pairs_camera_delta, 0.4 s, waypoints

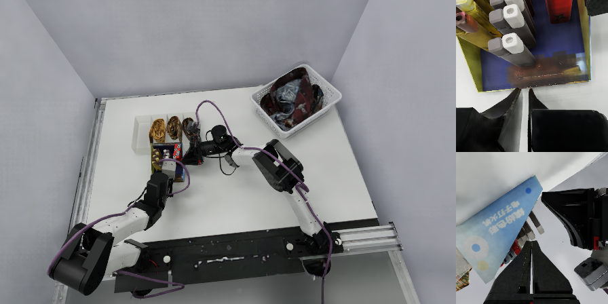R -181 35 1016, -98 17 8, 1 49 -87, 0. L -249 117 1028, -3 -47 88, 98 14 11, 8. Camera 987, -2 -48 -87

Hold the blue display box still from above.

R: position x=-1 y=-3 z=-6 rotation rx=+0.2 ry=-0.3 rz=+0.2 | L: position x=-1 y=+3 z=+1 rotation rx=-1.5 ry=-0.3 rz=+0.1 grip=-1
